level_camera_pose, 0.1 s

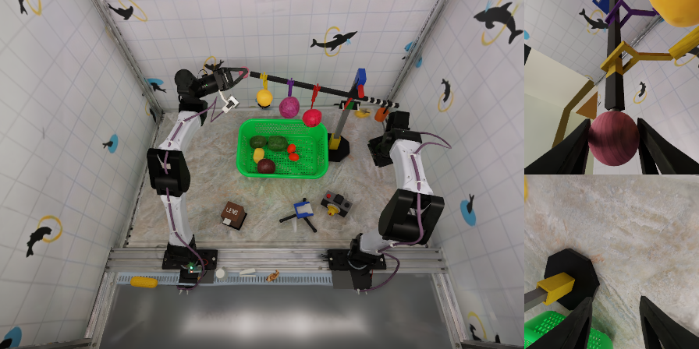R 397 778 521, 11 91 41, 28 36 -89, 37. L -77 520 682, 95 -20 22, -4 63 77, 35. Camera 945, -3 87 50, 100 4 0
R599694380511591541528536411037 L481630421595480522496563577035

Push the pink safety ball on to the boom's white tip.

R599694380511591541528536411036 L482630421595480522496563578029
